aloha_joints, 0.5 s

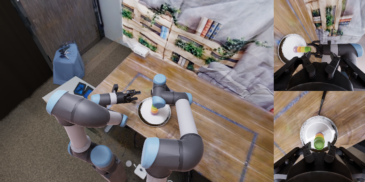R joints -151 -62 86 -114 -90 62, 510 185 147, 0 0 -100, -54 -84 0, 64. L joints -168 -80 146 -223 -138 294, 427 287 268, 75 -61 -26, 13 -25 96, 75. Camera -93 -58 1262, 46 31 -83, 56 -83 0
[-2.940, -1.398, 2.540, -3.885, -2.413, 5.128, 0.88, -2.641, -1.087, 1.503, -1.989, -1.570, 1.074, 0.75]

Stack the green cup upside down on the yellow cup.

[-2.940, -1.398, 2.540, -3.885, -2.413, 5.128, 0.88, -2.641, -1.114, 1.450, -1.905, -1.570, 1.073, 1.00]
